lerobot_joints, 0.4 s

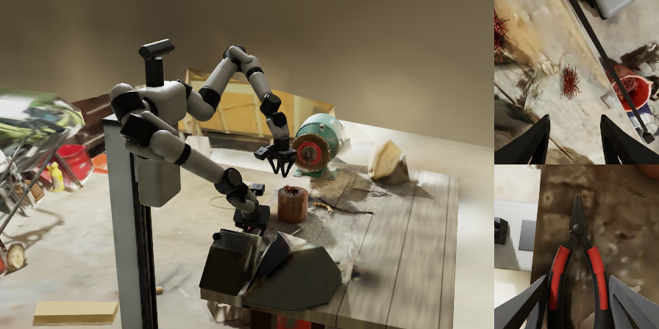R joints 50 137 53 -123 61 3 -43, 386 -141 19, -5 53 -84, 100 9 -1, 52. L joints 29 133 52 -141 32 13 -59, 375 181 90, 0 -1 -100, -84 54 0, 43. Camera 895 -1664 819, -31 89 -34, 94 33 0
{"right_j1.pos": 49.8, "right_j2.pos": 137.3, "right_j3.pos": 53.3, "right_j4.pos": -123.1, "right_j5.pos": 60.8, "right_j6.pos": 3.1, "right_j7.pos": -43.3, "right_grip.pos": 57, "left_j1.pos": 29.3, "left_j2.pos": 133.2, "left_j3.pos": 52.2, "left_j4.pos": -141.1, "left_j5.pos": 32.5, "left_j6.pos": 13.0, "left_j7.pos": -58.8, "left_grip.pos": 48}

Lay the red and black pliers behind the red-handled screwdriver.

{"right_j1.pos": 42.4, "right_j2.pos": 139.9, "right_j3.pos": 53.5, "right_j4.pos": -120.8, "right_j5.pos": 73.7, "right_j6.pos": 9.4, "right_j7.pos": -42.6, "right_grip.pos": 12, "left_j1.pos": 29.3, "left_j2.pos": 133.2, "left_j3.pos": 52.2, "left_j4.pos": -141.1, "left_j5.pos": 32.5, "left_j6.pos": 13.0, "left_j7.pos": -58.8, "left_grip.pos": 49}
